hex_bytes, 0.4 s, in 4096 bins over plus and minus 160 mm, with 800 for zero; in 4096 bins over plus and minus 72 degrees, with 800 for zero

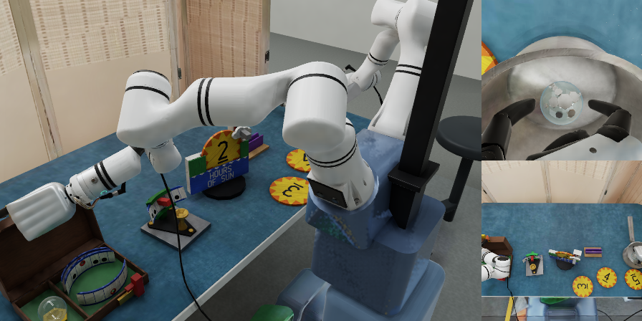R 239 724 1406, 8 99 14, -80 -2 60, 67, tips 0 83 134, -10 140 158, -18 81 95, -35 85 84, -51 84 72. L -453 575 707, -73 34 60, -63 0 -77, 56, tips 3 84 134, 20 131 160, 26 76 99, 42 76 86, 54 81 69. Camera 762, 0 55 84, 100 0 0

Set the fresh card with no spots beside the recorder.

80080080080080080047B8008008008008008008008008008008008008008008008007F38077F97F57FE5E08027F480D7FF80D801800800800800800800800800800
